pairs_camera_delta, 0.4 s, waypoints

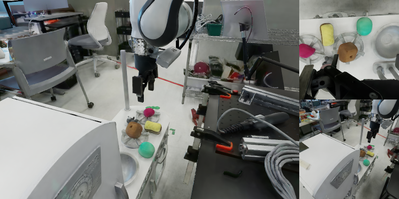R -12 -13 656, 1 85 52, -40 48 -78, 89. Camera 620, 0 -84 -55

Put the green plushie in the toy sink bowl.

position x=+0 y=+154 z=+54 rotation rx=+1.7 ry=-0.3 rz=-0.3
